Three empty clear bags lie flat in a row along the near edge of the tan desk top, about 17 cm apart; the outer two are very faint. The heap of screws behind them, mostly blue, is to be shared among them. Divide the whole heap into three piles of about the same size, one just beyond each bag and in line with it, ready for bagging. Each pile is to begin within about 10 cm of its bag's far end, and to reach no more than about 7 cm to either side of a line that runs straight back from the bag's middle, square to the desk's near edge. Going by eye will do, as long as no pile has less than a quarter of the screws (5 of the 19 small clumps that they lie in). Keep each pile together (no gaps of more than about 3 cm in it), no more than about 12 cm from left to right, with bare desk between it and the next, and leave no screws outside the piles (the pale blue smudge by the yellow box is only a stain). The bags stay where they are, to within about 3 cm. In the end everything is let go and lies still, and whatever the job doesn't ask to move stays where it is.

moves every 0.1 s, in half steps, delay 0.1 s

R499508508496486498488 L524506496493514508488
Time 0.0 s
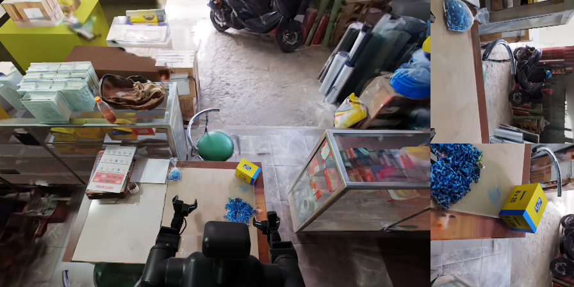C555 R575833359494558581600497509106e580791231 L463837390521529594598498479107e440798255

R499514516492472493488 L549512491487526513488
R505514522491468491479 L559506492485530515479e436492530
R502514524491466491485e591494554 L559506492485532515486e433490540
R502514524491466491479e588488558 L559506492487534519480
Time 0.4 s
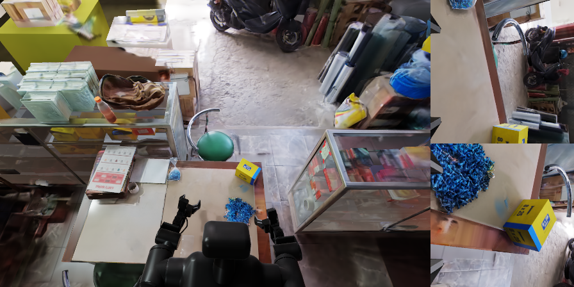C555 R574836361481563575596495528088e591791238 L472841387533540585593503462088e434797259

R504516524491466491486 L559506492487532517486
R500516524491466491480 L561504492485532515480
R500516524491466491486 L559504494485532515486
R502514524493466491479 L558502496487532515480
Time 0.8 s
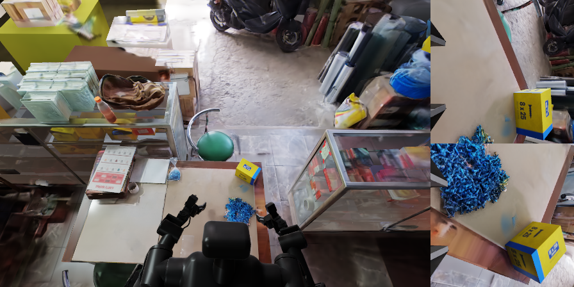C555 R574840365467570563585494552064e606788249 L484844384546555570580507441064e427796269

R502514524493468491485 L558504496487530517486
R502516524491468491479 L558504496487530517480
R502514524491466491486 L560504496487532515486
R504514526493466491480 L556506498487532515480
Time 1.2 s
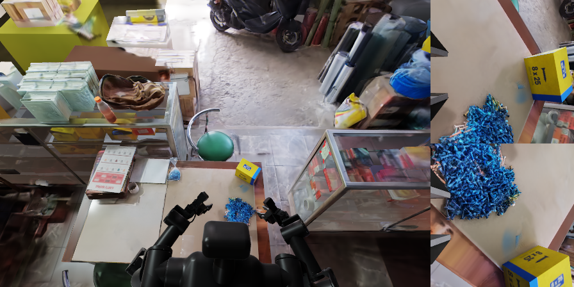C555 R573844369456576548570495572040e616784262 L496846381553568551564507424041e425795282

R504514526493466491486 L554506498487532517486
R505508516494482494491 L532500502495518510492
R505506516496484494500 L530498504495516508500
R499510512494478496500 L534508494491520511500
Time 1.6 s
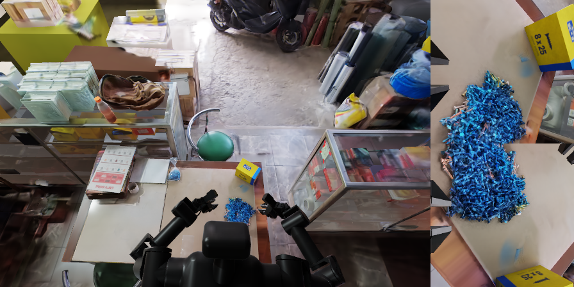C555 R574846372452580535554496584023e619780273 L505848379555576535549505413024e427793295

R503508516494480496500 L536500500493518510500
R503504512498490496500 L522498503496510506500
R501504510498492496500 L516500503498508506500
R499506508496490498500 L518502499496510506500
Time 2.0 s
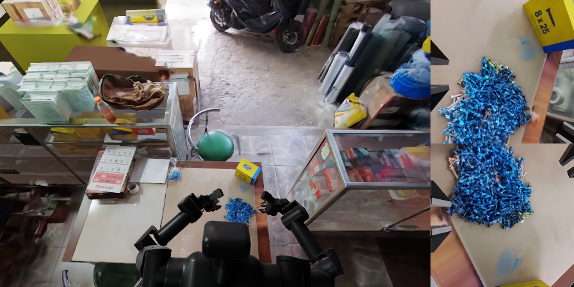C555 R574848374450583527544498590023e620779280 L511849379553581525539503408024e430791303

R501504510498490498500 L520502499496510504500
R499504508498490498500 L516502501498508504500
R500504506498492498500 L514502499498508504500
R499502508498492498500 L514500499498508504500
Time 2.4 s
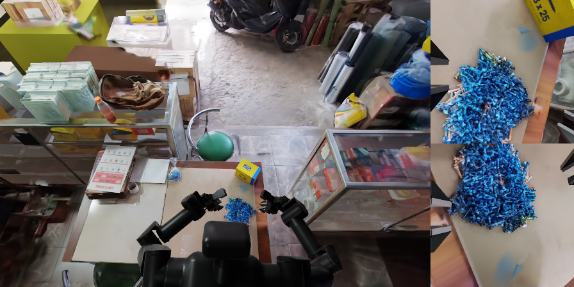C555 R574849375450584521538499593023e619778284 L514850378552583519533501406024e432790307

R500504506498492498500 L514502501498508506500
R500502506 L510500501498506504500
L506498502
hold
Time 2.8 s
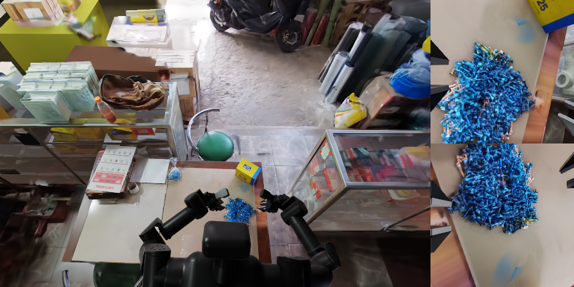C555 R574849376450585519534499594023e619778286 L516850377551585515529500404024e434789310

hold
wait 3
L521502485
L540506473500502500500
L559506458498506500500
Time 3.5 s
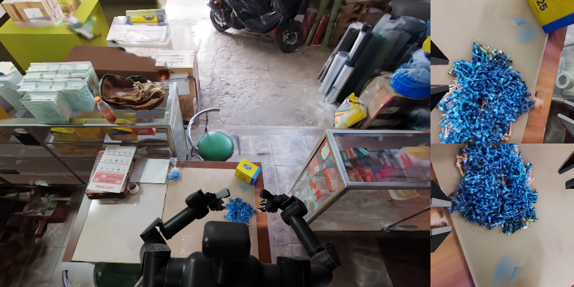C555 R574849376450585519534499594023e619778286 L519850376551585515529500404024e435789311

L561506456
L563504458500504498500
L563506456500506498500
L561508454
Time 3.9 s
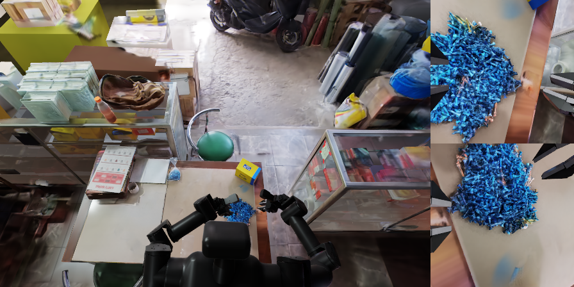C555 R574849376450585519534499594023e619778286 L531851369551585514526500403024e442792309

L563506454500504500500
L538504470e518500503
L536506470498504500500e518498505
L542506473
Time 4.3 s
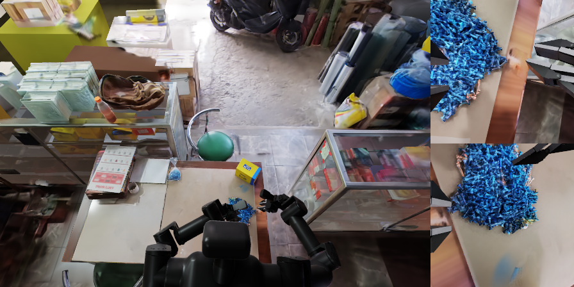C555 R574849376450585519534499594023e619778286 L541852361552585512523499403024e449793308

L561506460500504500500
L540504471
L536512470498504500500
L546520467
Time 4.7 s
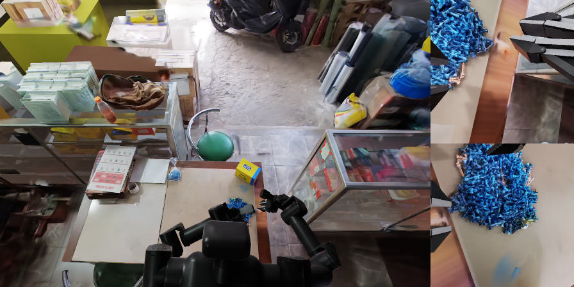C555 R574849376450585519534499594023e619778286 L550853355552585511521500402024e455793308

L561520456500506500500
L549534463e530498500
L534550474500504500500e520496503
L511542491
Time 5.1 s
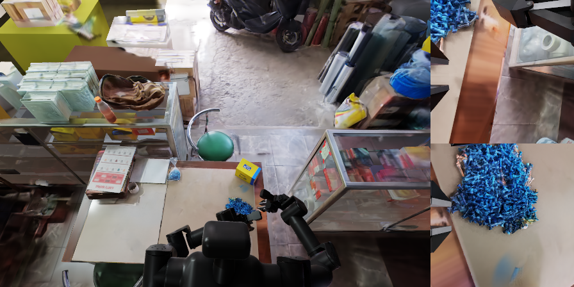C555 R574849376450585519534499594023e619778286 L560859348552585510518500402024e462794306

L504524496
L500514500
L498514500
L490510505e485494515
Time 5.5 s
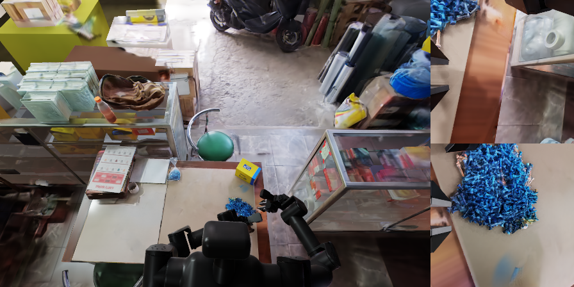C555 R574849376450585519534499594023e619778286 L561864348552585509518500402024e463793307

L479504509e477492519
L462500526
L460500525
L448500531
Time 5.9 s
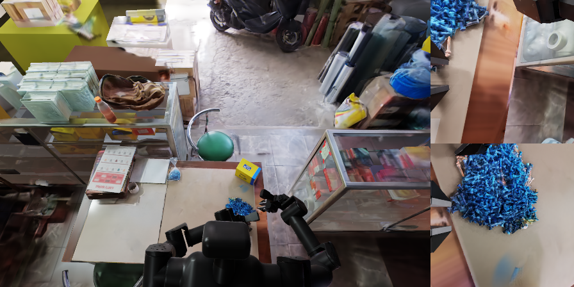C555 R574849376450585519534499594023e619778286 L556865350552585509517500402024e459792309

L438498536
L429500537
L428500535
L440502528e451486515
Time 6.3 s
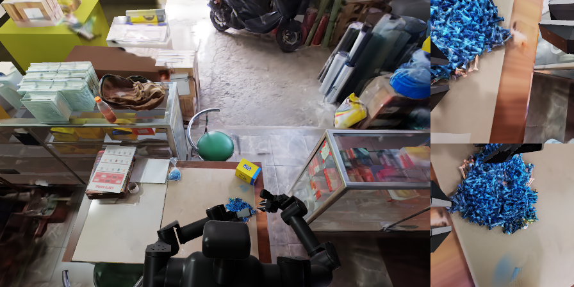C555 R574849376450585519534499594023e619778286 L545865355552585508517499401024e449791311

L438502526e449486513
L428502525
L436504522
L432504522
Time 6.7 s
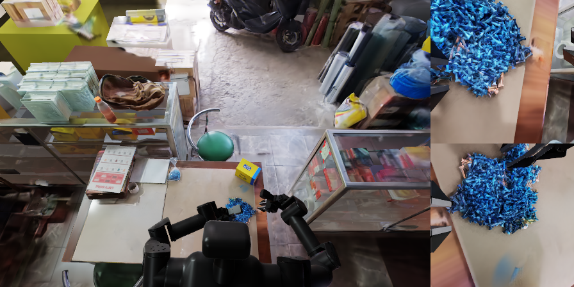C555 R574849376450585519534499594023e619778286 L534865360553585509517500401024e439789313

L427504519
L433504520
L433502514
L427502511
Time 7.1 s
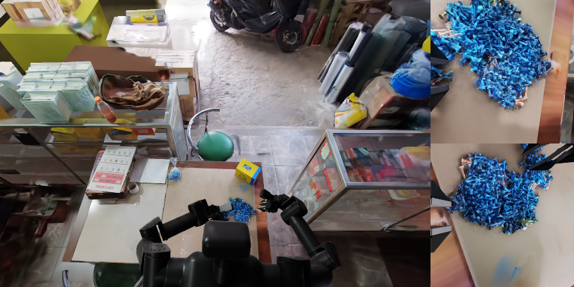C555 R574849376450585519534499594023e619778286 L521865363552585509517500401024e430787312

L433504510
L435504508
L430502503
L433504506
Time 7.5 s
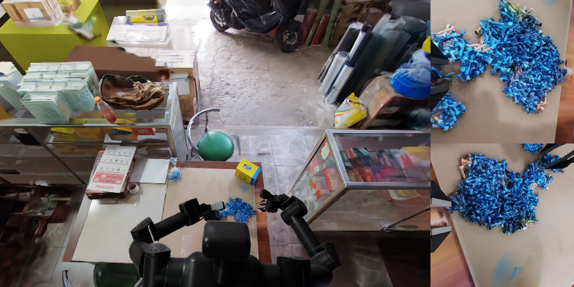C555 R574849376450585519534499594023e619778286 L509865365553585509517500401024e421783310

L432504504
L428504499
L432504502
L432504498
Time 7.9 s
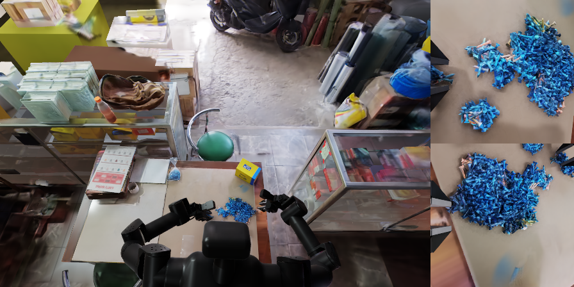C555 R574849376450585519534499594023e619778286 L496865366553585509517500401024e413780307

L426504495
L440504496
L448502497
L446502494
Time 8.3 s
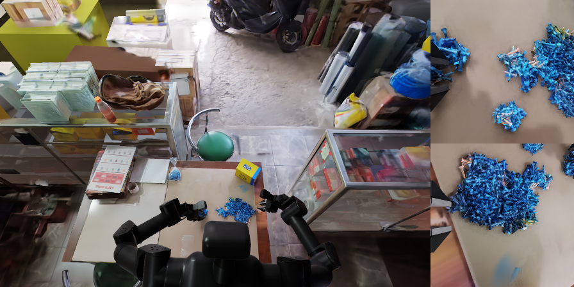C555 R574849376450585519534499594023e619778286 L484865365552585509517500402024e406776304

L466480502500492500500
L497458508500486500500
L542438525500488498500
L564434538500490500500e532518524
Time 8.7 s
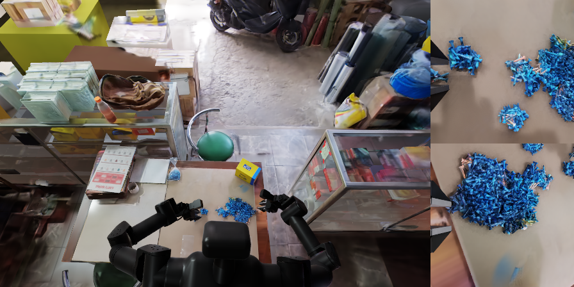C555 R574849376450585519534499594023e619778286 L480860366551585512524499403024e403774303

L583426550502490498500e548524535
L585426550502490496500
L581426549504490496500
L581426551504490498500
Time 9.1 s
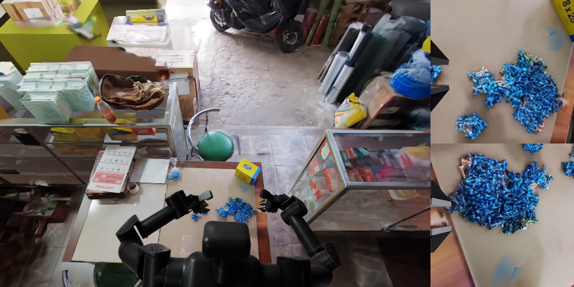C555 R574849376450585519534499594023e619778286 L495847374549586515531499405024e412777310

L552452531
L521478515
L498498504
hold
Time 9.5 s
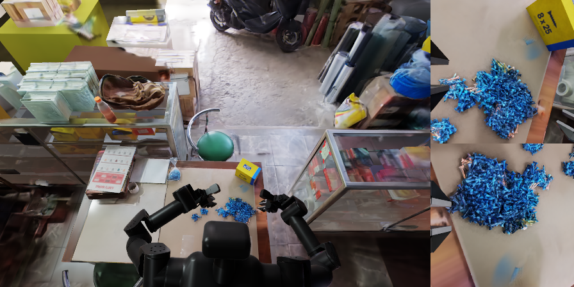C555 R574849376450585519534499594023e619778286 L503840379550585518534500406024e419778315

hold
L520506501
L542512499
L565516494500502496500
L571518495
L565518494
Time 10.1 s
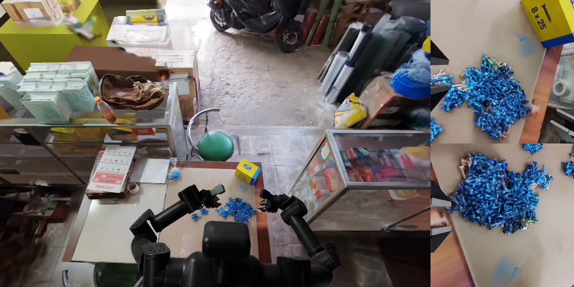C555 R574849376450585519534499594023e619778286 L512842379550584518535500406024e425781317

L567516494
L568518496500502498500
L567514494
L567516494
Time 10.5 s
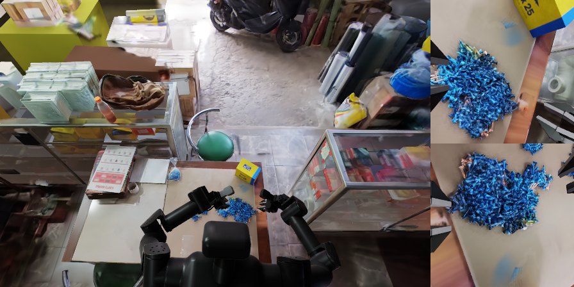C555 R574849376450585519534499594023e619778286 L525846378551584518534499406024e436784319

L570518497502500498500
L569516494
L567520492
L569524494500502498500
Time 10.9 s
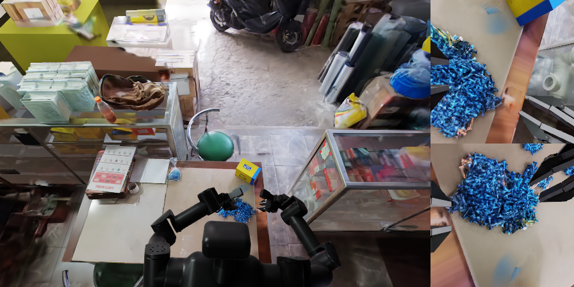C555 R574849376450585519534499594023e619778286 L538850378552583519534500406024e447786319

L565520494
L558526496500502498500
L558532498
L544542495502502498500e540492507
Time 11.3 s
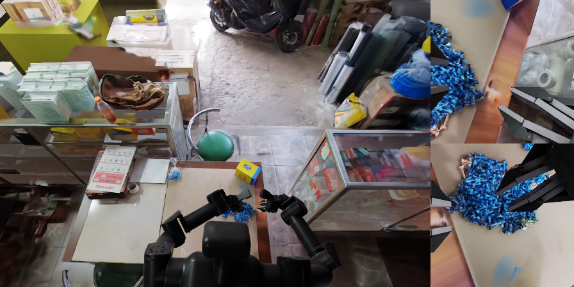C555 R574849376450585519534499594023e619778286 L550855377553583518533499406024e458786320

L532546496e532492506
L508540501
L504524498
L500516500
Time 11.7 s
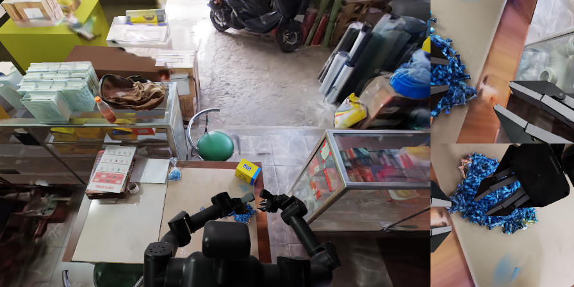C555 R574849376450585519534499594023e619778286 L555863377554582519533500406024e464785320

L498514498
L482514497
L470514496e473496510
L454514497e457496511
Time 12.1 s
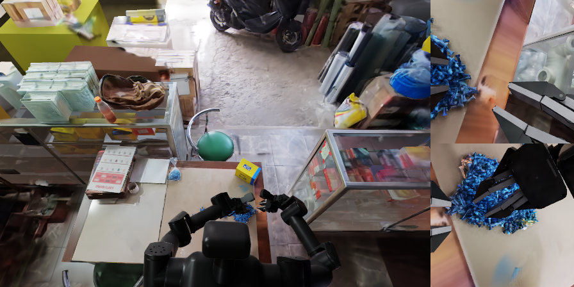C555 R574849376450585519534499594023e619778286 L556863377556581519533499406024e463785320

L440514502
L430514503
L426514497
L426512493
